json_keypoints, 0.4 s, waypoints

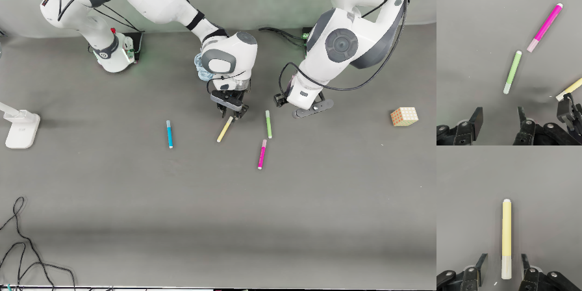R 352 43 56, 31 -16 -94, -47 -88 0, 44. L 372 248 210, -19 -8 -98, 35 -94 1, 46. Camera 799 32 942, -34 -4 -94, 0 100 -4
{"right": {"points": [315.4, 62.8, 168.7, 367.1, 71.4, 56.1, 337.2, 15.2, 56.1]}, "left": {"points": [393.9, 256.7, 327.7, 383.0, 216.6, 210.4, 360.2, 278.4, 209.9]}}

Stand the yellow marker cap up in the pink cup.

{"right": {"points": [312.0, 64.0, 141.4, 363.7, 72.1, 28.8, 333.2, 16.1, 28.9]}, "left": {"points": [395.4, 255.0, 329.7, 384.2, 214.7, 212.5, 361.4, 276.4, 212.0]}}
